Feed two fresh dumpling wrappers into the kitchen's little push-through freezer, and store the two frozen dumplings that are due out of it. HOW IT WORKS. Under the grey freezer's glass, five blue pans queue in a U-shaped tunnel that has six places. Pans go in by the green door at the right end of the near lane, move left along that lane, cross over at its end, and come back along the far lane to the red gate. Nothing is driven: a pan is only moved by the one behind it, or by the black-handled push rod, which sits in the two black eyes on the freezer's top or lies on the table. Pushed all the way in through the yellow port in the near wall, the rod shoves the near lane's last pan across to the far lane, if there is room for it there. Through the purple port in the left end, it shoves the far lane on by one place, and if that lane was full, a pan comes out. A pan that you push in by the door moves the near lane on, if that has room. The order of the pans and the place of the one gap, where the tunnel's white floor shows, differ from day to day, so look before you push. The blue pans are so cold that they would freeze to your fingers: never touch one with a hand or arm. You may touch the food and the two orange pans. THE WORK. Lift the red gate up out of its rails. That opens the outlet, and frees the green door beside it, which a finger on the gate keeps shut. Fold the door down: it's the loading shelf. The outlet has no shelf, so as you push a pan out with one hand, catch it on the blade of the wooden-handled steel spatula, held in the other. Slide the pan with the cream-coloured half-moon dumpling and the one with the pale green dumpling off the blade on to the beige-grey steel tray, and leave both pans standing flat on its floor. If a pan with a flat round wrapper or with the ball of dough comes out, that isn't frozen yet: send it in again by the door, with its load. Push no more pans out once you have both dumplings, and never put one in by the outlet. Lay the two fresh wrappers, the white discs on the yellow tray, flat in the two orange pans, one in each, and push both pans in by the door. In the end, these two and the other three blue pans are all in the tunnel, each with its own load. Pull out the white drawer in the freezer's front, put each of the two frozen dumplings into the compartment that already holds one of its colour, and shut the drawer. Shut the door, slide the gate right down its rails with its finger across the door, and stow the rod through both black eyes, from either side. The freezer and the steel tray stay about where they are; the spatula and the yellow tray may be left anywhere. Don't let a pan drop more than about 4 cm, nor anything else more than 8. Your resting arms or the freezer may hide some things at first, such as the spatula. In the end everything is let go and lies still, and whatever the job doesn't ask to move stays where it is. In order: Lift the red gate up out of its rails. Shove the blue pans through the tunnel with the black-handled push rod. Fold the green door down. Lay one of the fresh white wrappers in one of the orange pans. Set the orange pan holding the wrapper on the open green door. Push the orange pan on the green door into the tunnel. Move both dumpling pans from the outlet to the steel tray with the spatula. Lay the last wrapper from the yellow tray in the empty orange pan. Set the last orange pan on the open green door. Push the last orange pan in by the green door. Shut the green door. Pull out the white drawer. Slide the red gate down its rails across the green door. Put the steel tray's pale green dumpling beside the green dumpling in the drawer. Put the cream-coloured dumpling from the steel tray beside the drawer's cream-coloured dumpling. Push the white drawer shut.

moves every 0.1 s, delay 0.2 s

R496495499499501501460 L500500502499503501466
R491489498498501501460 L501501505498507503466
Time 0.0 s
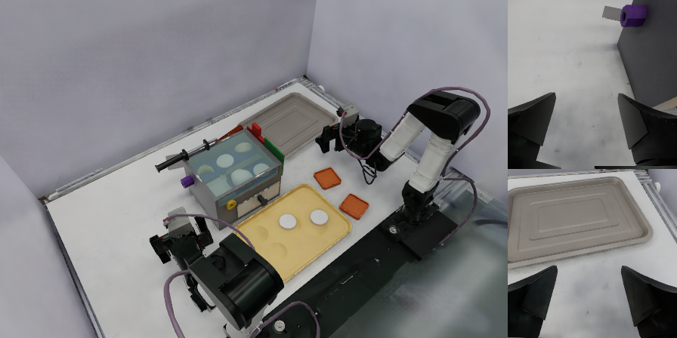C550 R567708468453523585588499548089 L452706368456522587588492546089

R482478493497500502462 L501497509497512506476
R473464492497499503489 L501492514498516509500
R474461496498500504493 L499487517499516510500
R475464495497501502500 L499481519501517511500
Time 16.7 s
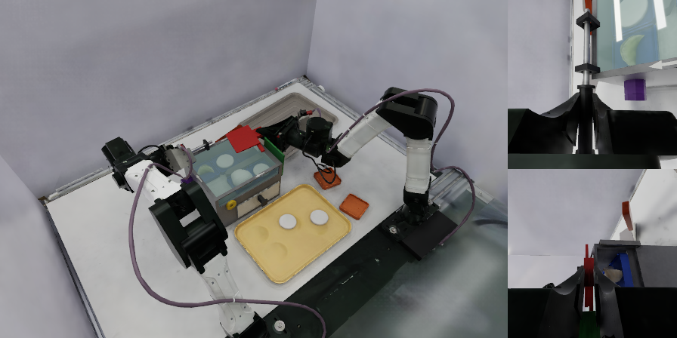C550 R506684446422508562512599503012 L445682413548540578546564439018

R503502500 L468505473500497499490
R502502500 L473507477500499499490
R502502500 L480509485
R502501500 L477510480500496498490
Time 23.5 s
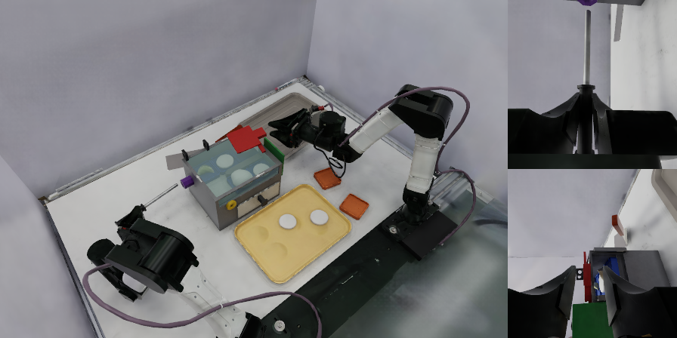C550 R517684451422511562515599501038 L424700381525504597506600495018

R501497499 L502500499
R500497499 L502500499
R501497499 L502500499
R500497499 L502500499
R500497499 L502500500
R500497499
R501497499 L501498500
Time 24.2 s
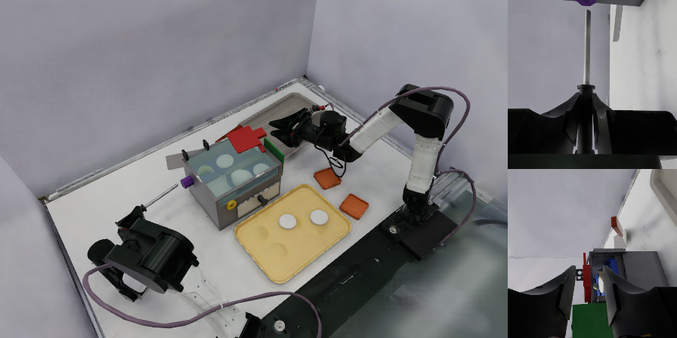C550 R517684452422511562515599501038 L424700381525504597507600494018

R500497499 L501498500
R500497499 L501498500
R500498499 L500497500
L500497500
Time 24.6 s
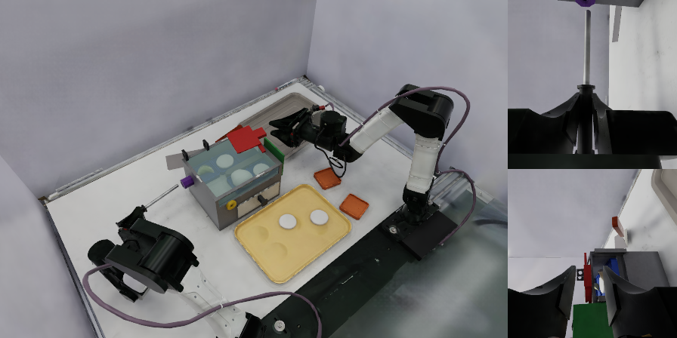C550 R517684452422510562514599501038 L424700381525504597507600494018

L500497500
L500497500
L500497500
L500497500
L500497501
L500497500
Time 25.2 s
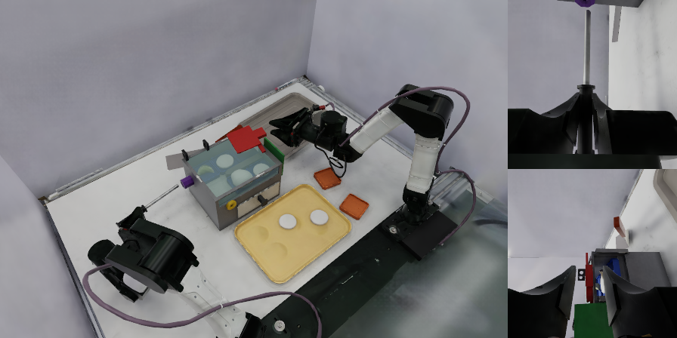C550 R517683452422509562513599502038 L425700381525504597507600494018

R500502500 L500497500
R500503499 L500497500
R500503499 L500497500
R500503500 L500497501
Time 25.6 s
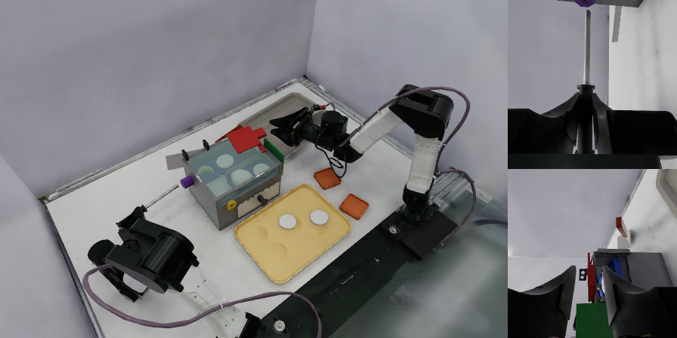C550 R517682452422508562512599503038 L425700381525504597507600494018

R500503500 L500497501
R499503500 L500497500
R507503498499499498500 L500497500
R515503497499498496500 L500497500
R519494494501496491500 L500497500
R518482493504495487500 L500497500
R509480486505492481500 L500497500
R502489479504489475500 L500497500
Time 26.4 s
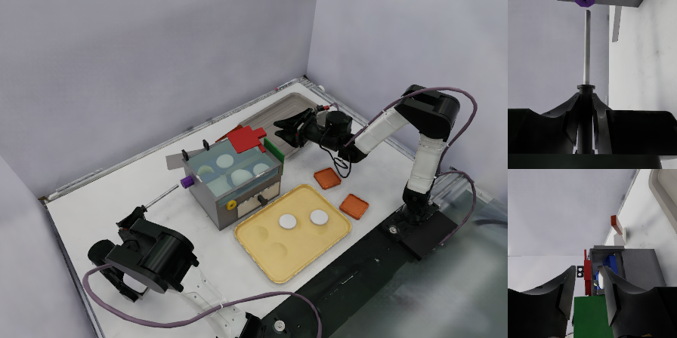C550 R521682451421510561515599503038 L425700381525504597507600494018

R498501479503489469500 L500497500
R498507480502489467500 L500497501
R501509480503491465500
R506509482503492465500
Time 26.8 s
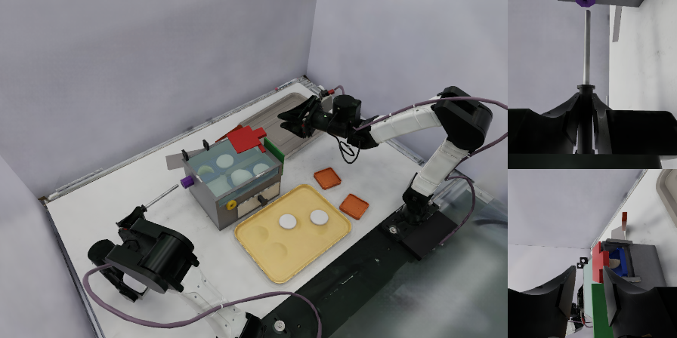C550 R523672447419517556529595512038 L425700381525504597506600494018

R508508481504492465500
R509507481505492465500
R510508480505491465500
R510509479506491465500
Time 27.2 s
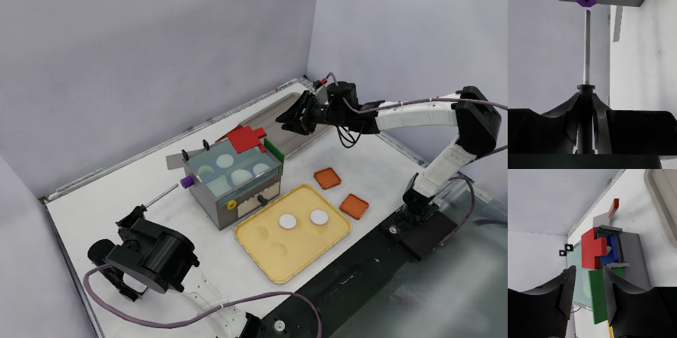C550 R522670441421536550551584520038 L425700381525504597506600494018

R511510480507491465500
R510513481507491464500
R510515482507492464500
R511513483508492464500
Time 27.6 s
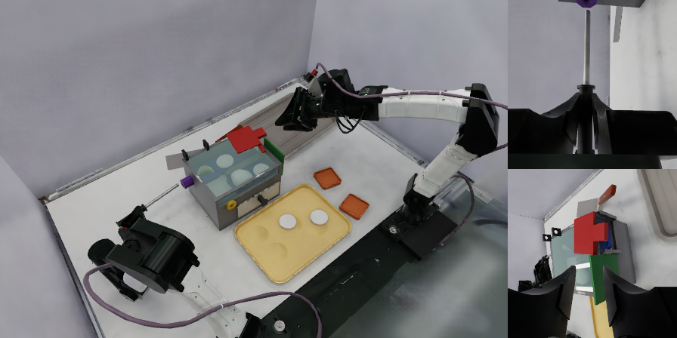C550 R522667435426550545566567533038 L425700381526504597506600494018

R512511483509493465500
R512509484509493465500
R512509485510493465500
R512510487510494465500
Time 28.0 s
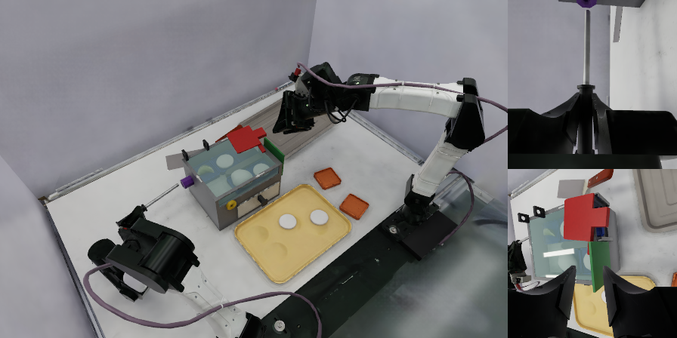C550 R520667428437565543577546545038 L425700381526504597506600494018

R513511488510494465500
R513510488510494465500
R509512488509497469462
R505513487507500474462
